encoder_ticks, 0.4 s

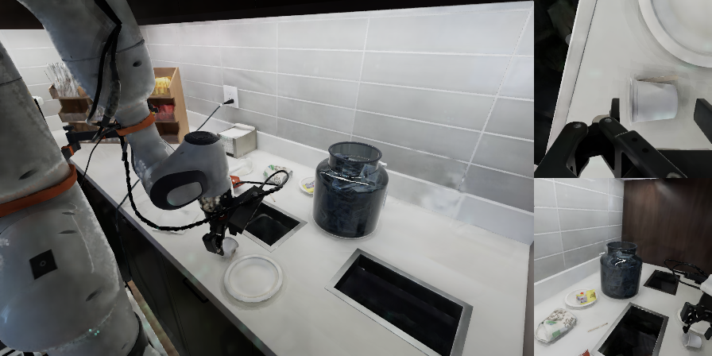R joints -3 -5 33 -170 40 176 -122, 329 127 49, 15 9 -98, -92 -36 -17, 70. Camera 25 -359 570, 60 63 -49, 72 -70 -1
2013,1994,2428,117,2504,4047,665,70

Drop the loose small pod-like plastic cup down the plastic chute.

2006,2096,2429,152,2541,4107,613,68
